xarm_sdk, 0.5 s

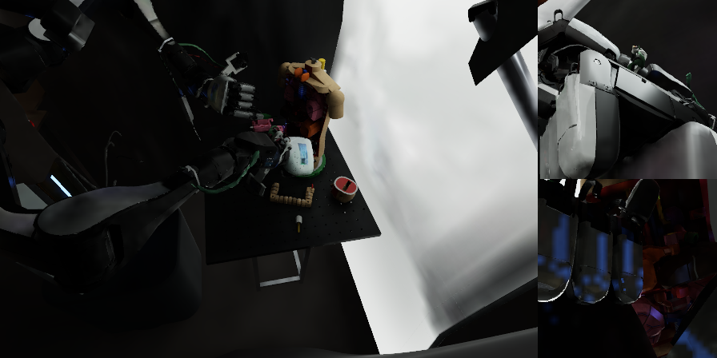R 491 -44 113, 4 98 -18, -96 8 26, 51, tips 50 118 76, 54 43 81, 28 80 14, 41 79 -2, 54 79 -14. L 457 46 175, 48 -44 -76, 6 -85 52, 13, tips 39 -93 72, 38 -53 73, 23 -73 15, 37 -72 0, 52 -72 -12. Camera 352 -564 630, 14 64 -76, 97 -23 -2
right.set_servo_cartesian([491.2, -43.7, 112.6, 124.2, 71.6, -149.3])
right.set_gripper_position(453)
right.move_thumb(49.7, 117.7, 76.2)
right.move_index(53.8, 42.7, 81.0)
right.move_middle(27.6, 80.0, 14.3)
right.move_ring(40.7, 78.9, -1.8)
right.move_little(54.1, 78.8, -14.1)
left.set_servo_cartesian([457.0, 46.5, 174.6, 145.5, -22.4, 18.6])
left.set_gripper_position(111)
left.move_thumb(39.1, -92.7, 71.7)
left.move_index(38.4, -53.0, 73.4)
left.move_middle(23.3, -72.7, 15.0)
left.move_ring(37.4, -72.3, 0.4)
left.move_little(52.5, -72.2, -12.1)

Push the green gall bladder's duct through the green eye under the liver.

right.set_servo_cartesian([491.2, -43.6, 112.7, 124.1, 71.6, -149.4])
right.set_gripper_position(509)
right.move_thumb(49.8, 117.3, 76.1)
right.move_index(53.8, 43.0, 81.0)
left.set_servo_cartesian([462.9, 45.7, 173.9, 145.5, -22.5, 18.4])
left.set_gripper_position(0)
left.move_index(38.4, -53.0, 73.5)
